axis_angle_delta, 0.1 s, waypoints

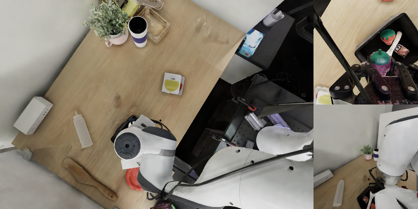R 567 298 110, 0 2 -100, 78 63 1, 42. Camera 537 194 902, 4 -7 -100, -86 -51 0

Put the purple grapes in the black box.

position: 0.0 0.0 0.0; rotation: 0.19 0.06 -0.98 0.5; gripper: 0.3
